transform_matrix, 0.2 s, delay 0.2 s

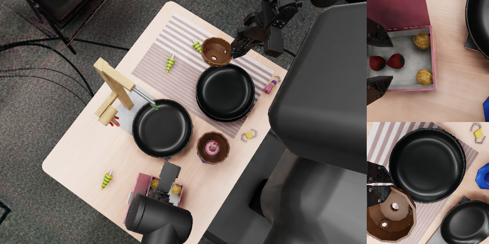R 266 -280 162, 21 36 -91, 82 44 36, 5. L 188 245 70, 1 1 -100, -97 -25 -1, 51. Camera 162 154 1058, 12 -17 -98, -83 -56 0
right matrix: -0.528 0.824 0.206 0.266 0.823 0.437 0.363 -0.280 0.209 0.362 -0.909 0.162; gripper: 0.005
left matrix: 0.251 -0.968 0.006 0.188 -0.968 -0.251 0.006 0.245 -0.004 -0.007 -1.000 0.070; gripper: 0.051

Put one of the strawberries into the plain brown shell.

right matrix: -0.528 0.824 0.206 0.265 0.823 0.437 0.363 -0.280 0.209 0.361 -0.909 0.162; gripper: 0.000
left matrix: 0.261 -0.965 -0.001 0.189 -0.965 -0.261 -0.001 0.244 0.000 0.001 -1.000 0.069
